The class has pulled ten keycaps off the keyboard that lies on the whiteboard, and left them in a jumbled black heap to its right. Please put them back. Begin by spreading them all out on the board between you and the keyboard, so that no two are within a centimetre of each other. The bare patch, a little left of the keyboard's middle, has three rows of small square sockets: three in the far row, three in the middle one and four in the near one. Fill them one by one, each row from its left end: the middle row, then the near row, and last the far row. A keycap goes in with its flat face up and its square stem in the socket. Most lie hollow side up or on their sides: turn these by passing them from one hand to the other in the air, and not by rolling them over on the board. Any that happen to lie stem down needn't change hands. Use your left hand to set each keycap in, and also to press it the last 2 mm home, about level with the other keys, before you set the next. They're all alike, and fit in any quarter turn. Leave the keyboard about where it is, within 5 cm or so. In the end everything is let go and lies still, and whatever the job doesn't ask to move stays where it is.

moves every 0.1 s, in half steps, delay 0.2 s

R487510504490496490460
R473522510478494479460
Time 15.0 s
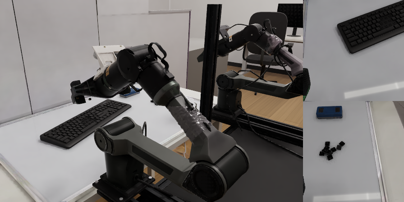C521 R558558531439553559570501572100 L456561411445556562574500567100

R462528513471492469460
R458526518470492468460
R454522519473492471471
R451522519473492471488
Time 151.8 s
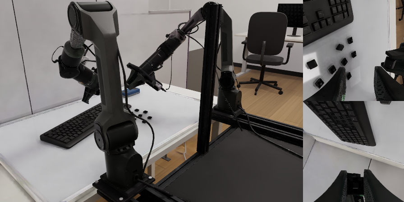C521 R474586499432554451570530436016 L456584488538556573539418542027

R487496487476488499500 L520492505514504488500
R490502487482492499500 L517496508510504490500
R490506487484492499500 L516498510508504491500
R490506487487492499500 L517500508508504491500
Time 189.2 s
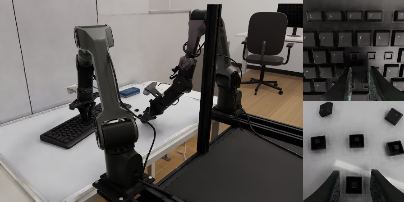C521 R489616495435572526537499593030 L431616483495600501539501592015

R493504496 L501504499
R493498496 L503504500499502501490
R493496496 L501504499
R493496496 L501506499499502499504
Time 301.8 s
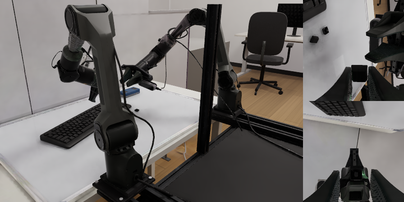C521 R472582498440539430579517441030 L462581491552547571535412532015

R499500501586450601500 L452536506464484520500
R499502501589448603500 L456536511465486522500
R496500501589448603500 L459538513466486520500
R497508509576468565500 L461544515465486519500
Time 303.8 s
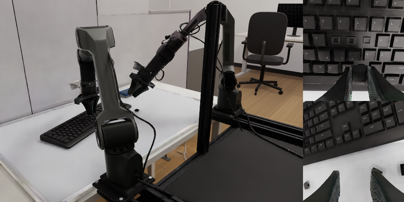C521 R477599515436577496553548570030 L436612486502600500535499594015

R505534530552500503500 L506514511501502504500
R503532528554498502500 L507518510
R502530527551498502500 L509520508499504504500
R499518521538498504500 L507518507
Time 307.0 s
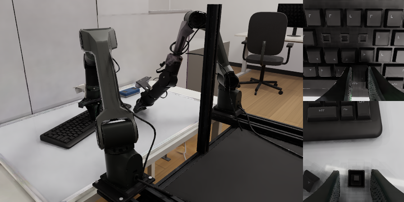C521 R481618524440572535550499587030 L439616486498600498538502592014

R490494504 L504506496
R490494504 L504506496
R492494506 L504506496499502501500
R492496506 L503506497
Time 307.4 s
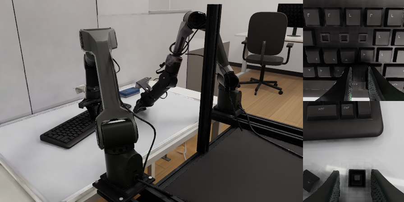C521 R481619524440572535550499587030 L439617486498600498538503592014

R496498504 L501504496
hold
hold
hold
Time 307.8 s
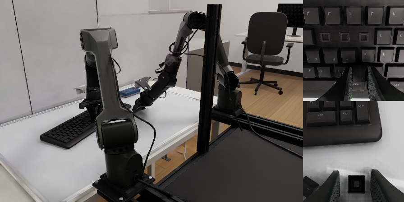C521 R480618524440571536551500586030 L439617486498600498539503592014

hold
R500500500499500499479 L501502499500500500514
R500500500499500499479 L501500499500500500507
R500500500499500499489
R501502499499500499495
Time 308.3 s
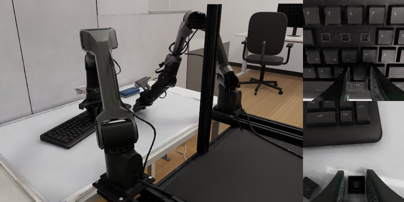C521 R480618525440571536551500586018 L439618486497600497539503592021

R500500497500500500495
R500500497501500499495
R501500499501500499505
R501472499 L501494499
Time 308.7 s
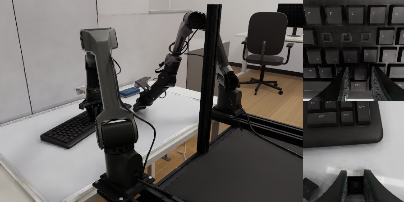C521 R480618525440571536551500586016 L439618486497600498539503592022

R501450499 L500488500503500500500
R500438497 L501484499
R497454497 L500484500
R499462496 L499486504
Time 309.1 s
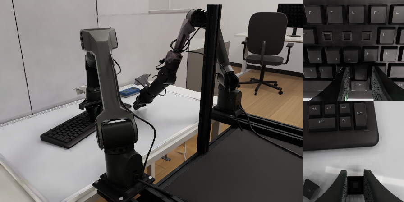C521 R480614525441572536551499586016 L439618485497600497539503592022

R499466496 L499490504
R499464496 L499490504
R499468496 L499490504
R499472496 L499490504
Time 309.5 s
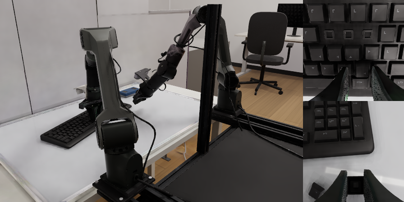C521 R480608525441572537552499586016 L439617485497600498539503592022

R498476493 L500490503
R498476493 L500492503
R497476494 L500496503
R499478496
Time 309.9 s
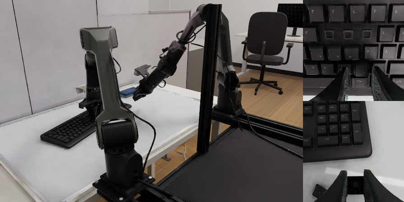C521 R480604525441572537552499586016 L439616485497600498539503592022

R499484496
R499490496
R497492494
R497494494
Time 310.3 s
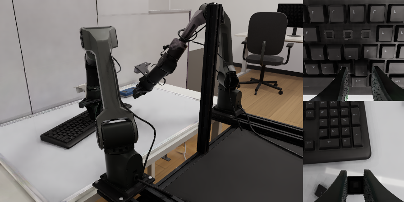C521 R480602525441572537552499586016 L439616486497600499539502592022

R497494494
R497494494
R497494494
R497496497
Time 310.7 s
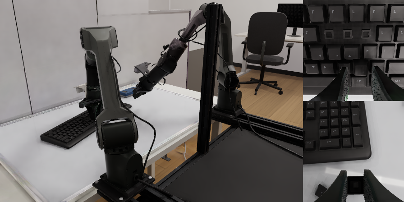C521 R480601525441572537552499586016 L439616486497600499539502592022

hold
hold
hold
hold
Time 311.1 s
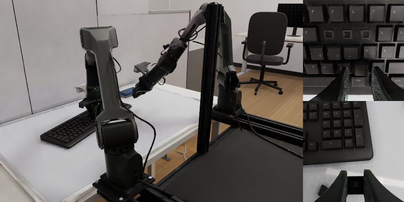C521 R480601525440571536551500586016 L439616486497600499539502592022

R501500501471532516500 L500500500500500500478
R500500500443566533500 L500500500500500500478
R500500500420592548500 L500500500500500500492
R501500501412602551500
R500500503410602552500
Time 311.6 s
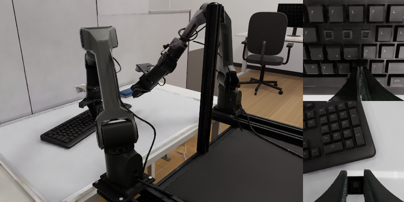C521 R480601524440572536566519572016 L439616486497600499539502592000

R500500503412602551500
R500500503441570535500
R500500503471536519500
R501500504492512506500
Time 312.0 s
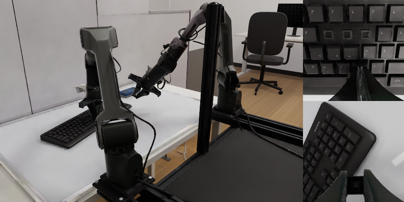C521 R481603522440572536579561509016 L439616486497600499539502592000

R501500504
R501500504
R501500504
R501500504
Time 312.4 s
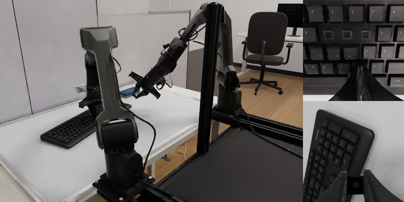C521 R481603522440572536576565495016 L439616486497600499539502592000

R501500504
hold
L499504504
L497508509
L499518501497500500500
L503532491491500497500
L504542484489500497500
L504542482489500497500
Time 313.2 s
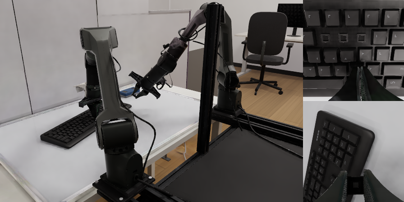C521 R481603522440572536576565495016 L439616487497600500539502592000

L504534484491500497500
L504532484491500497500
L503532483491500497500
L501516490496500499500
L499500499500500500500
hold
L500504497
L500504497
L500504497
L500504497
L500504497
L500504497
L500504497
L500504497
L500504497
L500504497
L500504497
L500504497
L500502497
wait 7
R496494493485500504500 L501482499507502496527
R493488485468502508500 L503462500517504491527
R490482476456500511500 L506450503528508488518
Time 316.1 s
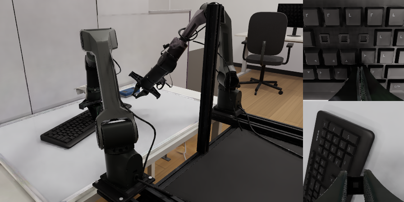C521 R481603522440572536575565495016 L439618486497600498539503592004

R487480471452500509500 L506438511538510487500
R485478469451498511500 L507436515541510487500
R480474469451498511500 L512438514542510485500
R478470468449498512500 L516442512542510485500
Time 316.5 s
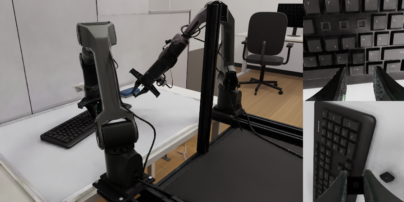C521 R481601518437575521573566480016 L442613485506599510542489590026

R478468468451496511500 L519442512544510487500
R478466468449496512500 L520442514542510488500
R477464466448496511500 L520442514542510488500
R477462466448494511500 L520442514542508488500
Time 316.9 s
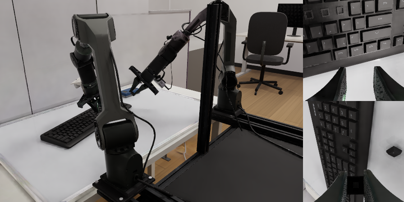C521 R479599514435576502570561464016 L446606486517594529544466583026

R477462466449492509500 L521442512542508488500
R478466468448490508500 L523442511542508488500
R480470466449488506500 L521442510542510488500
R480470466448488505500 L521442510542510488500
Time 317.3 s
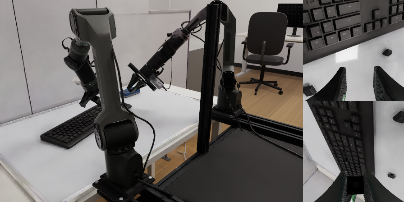C521 R476594508431570481568553449016 L451599488528584546544446572026

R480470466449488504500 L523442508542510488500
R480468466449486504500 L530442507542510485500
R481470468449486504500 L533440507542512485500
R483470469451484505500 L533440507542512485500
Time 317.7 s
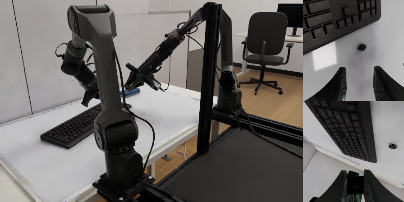C521 R474590503432561460570539441016 L454593489535570561541429558026

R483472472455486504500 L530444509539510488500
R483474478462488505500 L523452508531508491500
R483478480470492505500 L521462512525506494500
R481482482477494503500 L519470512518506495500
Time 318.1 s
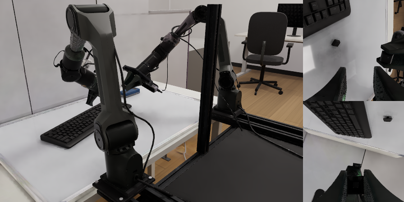C521 R472587498436550442575525439016 L459587491544554572536417541026

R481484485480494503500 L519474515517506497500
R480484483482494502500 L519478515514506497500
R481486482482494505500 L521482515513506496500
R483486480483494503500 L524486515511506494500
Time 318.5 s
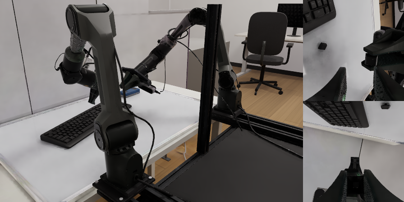C521 R470587496438544435577519439016 L461584493545547576535413534026

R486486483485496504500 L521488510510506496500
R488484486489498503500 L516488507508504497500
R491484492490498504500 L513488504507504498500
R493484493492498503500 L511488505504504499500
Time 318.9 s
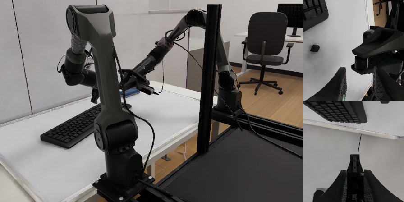C521 R469587494439541432578516440016 L463583494547544577534411530026

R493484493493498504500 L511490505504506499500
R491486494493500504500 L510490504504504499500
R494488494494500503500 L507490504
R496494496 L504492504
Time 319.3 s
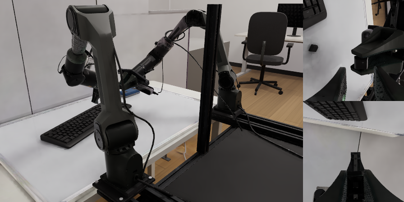C521 R468586494439540431578516440016 L464583494547543577533410529026

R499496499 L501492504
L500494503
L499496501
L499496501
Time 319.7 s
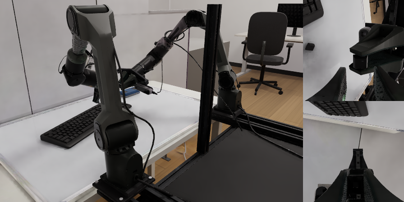C521 R468585493439538430578515439016 L465582495548542577533410528026

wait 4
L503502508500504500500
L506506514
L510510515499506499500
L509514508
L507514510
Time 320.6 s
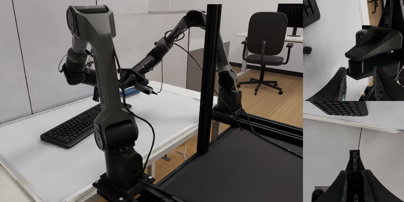C521 R468585493439537430578515440016 L465581497549541577534410526026

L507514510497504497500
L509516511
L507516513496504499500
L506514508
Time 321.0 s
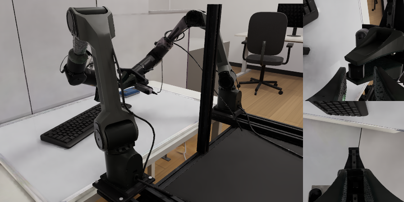C521 R468585493439537430578515439016 L466582498551541576534410526026

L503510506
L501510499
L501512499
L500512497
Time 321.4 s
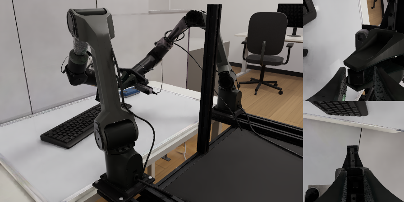C521 R468585493439537430578515439016 L467583500552541575534410525026

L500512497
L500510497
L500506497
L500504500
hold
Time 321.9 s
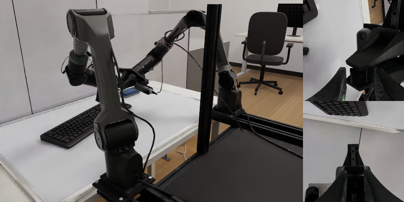C521 R468585493439537430578515439016 L467584500552541574534410526026

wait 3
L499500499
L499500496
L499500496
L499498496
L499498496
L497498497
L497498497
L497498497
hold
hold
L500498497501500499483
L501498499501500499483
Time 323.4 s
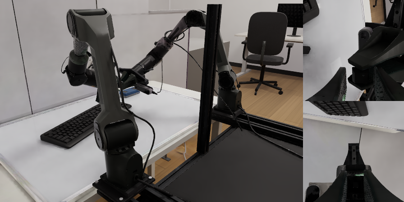C521 R468585493439537430578515439016 L467584499553542574534410527026

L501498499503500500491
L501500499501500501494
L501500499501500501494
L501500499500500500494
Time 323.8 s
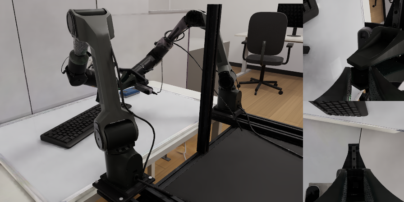C521 R468585493439538430578515440016 L468584499553542574534410527016

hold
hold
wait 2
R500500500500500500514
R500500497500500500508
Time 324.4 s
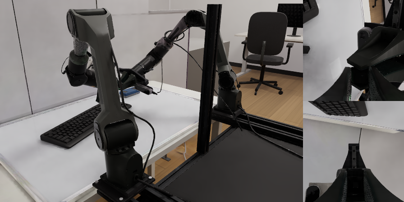C521 R468585493439538430578515440016 L468584499553542574534410527016

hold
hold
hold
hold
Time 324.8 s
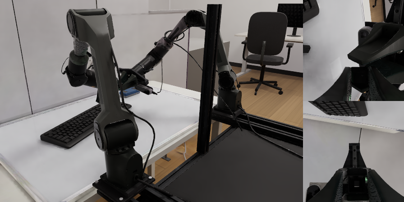C521 R468585493439538430578515440024 L468584499553542574534410527016

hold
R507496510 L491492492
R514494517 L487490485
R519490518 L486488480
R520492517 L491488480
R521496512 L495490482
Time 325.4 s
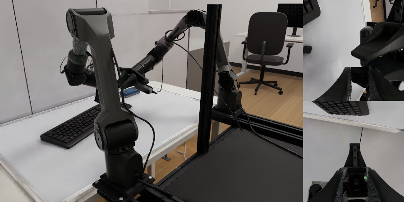C521 R468584494438537431578516439024 L466584498552542574535410527016

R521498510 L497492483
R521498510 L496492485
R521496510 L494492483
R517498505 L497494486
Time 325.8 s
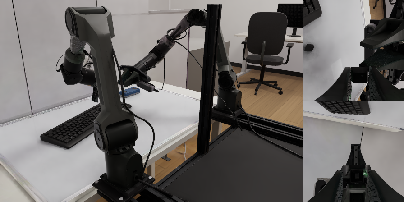C521 R470582497438537431577516439024 L464582496552542574535410527016

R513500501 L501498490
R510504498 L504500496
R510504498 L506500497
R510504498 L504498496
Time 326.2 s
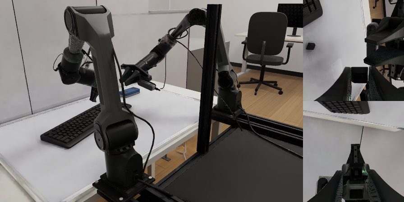C521 R471581498438537431577516439024 L463581494552542574535410527016

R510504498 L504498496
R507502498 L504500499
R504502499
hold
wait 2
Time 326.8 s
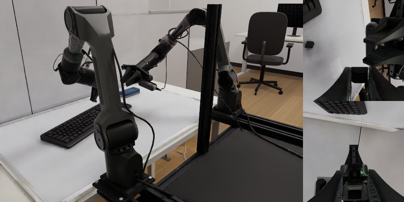C521 R472582498439537430578515440024 L464581494553542574534410527016

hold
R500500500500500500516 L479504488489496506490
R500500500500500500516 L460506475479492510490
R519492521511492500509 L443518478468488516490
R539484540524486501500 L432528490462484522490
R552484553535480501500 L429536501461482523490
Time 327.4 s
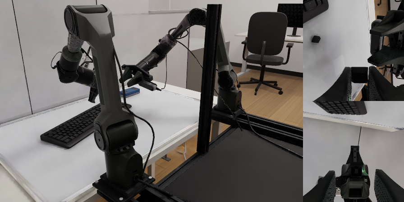C521 R473582498439538430578515440039 L462582490551548571535412533016

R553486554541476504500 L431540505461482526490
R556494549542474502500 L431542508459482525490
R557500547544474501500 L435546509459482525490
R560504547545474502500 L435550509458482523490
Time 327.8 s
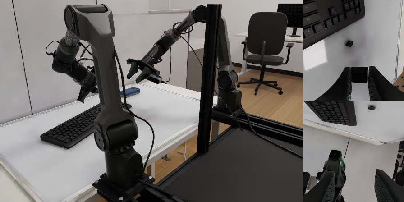C521 R482580506447550432584525453039 L451588488540568562541426554016

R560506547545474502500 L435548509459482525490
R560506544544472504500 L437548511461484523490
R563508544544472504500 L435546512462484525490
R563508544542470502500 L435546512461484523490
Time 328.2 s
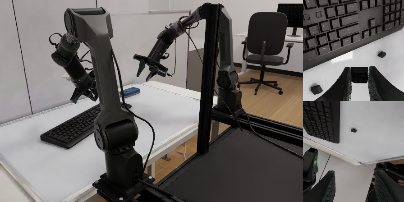C521 R492582515456566439590534472039 L442595486527585545543447573016

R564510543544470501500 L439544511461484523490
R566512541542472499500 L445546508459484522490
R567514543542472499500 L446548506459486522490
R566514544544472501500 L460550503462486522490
